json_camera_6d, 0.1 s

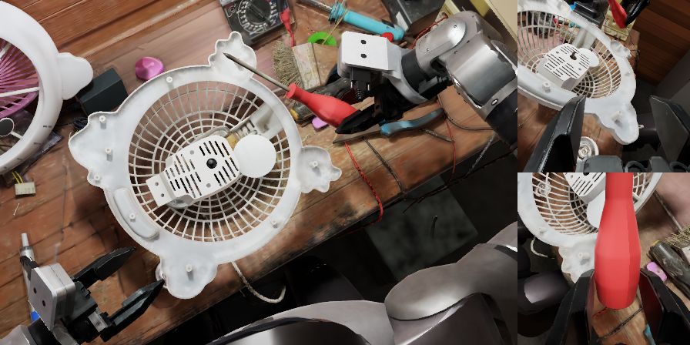R 105 -71 678, -61 35 71, 7 -87 49, 33. L -136 112 627, 75 -55 36, 65 57 -50, 53. Camera 778, 0 -25 -97
{"right": {"position": [0.105, -0.071, 0.678], "rotation": [-0.791, -0.347, -0.504, 0.069, -0.869, 0.490], "gripper": 0.033}, "left": {"position": [-0.136, 0.112, 0.627], "rotation": [-0.066, -0.615, -0.786, 0.653, 0.569, -0.500], "gripper": 0.053}}

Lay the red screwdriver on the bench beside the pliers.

{"right": {"position": [0.136, -0.081, 0.690], "rotation": [-0.847, -0.284, -0.448, 0.088, -0.908, 0.410], "gripper": 0.017}, "left": {"position": [-0.148, 0.125, 0.639], "rotation": [0.068, -0.619, -0.783, 0.682, 0.602, -0.416], "gripper": 0.058}}
